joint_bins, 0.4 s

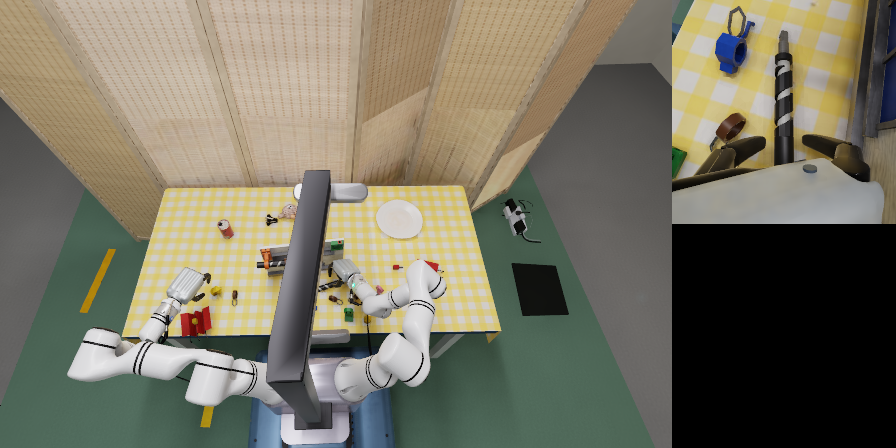R joints 60 -90 5 -96 -27 55 -24, 399 -66 52, -17 48 -86, 96 28 -3, 34, tips -7 72 134, -6 128 140, -14 89 85, -32 88 81, -51 93 79. L joints -16 -51 2 -93 101 73 1, 330 374 193, 19 -32 -93, 87 -38 31, 33, tips 13 68 134, 16 123 141, 20 86 84, 37 87 77, 56 94 73. Camera -163 -44 1365, 53 -3 -85, -5 -100 1

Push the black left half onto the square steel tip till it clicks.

159 142 126 149 180 70 124 102 128 127 128 128 129 128 128 128 128 128 128 128 128 128 128 128 128 128 128 128 128 128 92 128 128 128 128 128 128 128 128 128 128 128 128 128 128 128
